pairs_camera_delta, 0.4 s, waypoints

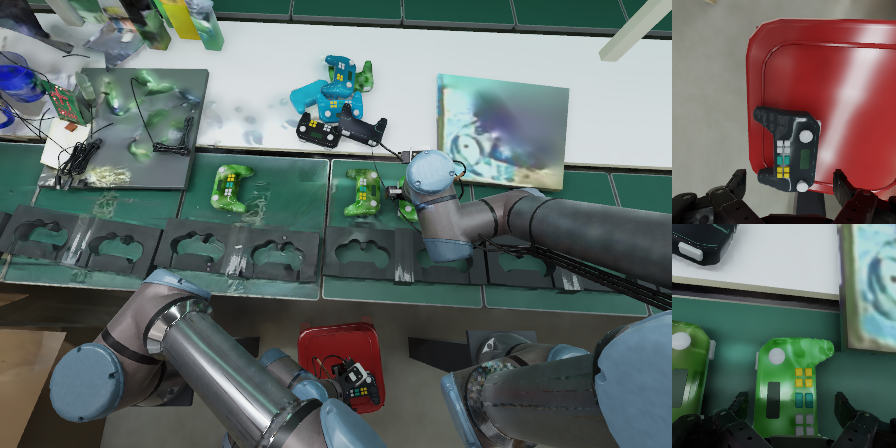R 210 -73 795, 16 5 99, 99 0 -16, 88. L 45 497 871, 36 41 84, -13 -87 48, 88. Camera 757, 0 -33 -94

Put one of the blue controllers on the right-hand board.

R: position x=-7 y=-18 z=-60 rotation rx=+0.1 ry=-0.1 rz=+0.0 | L: position x=+0 y=+0 z=+0 grip=-1
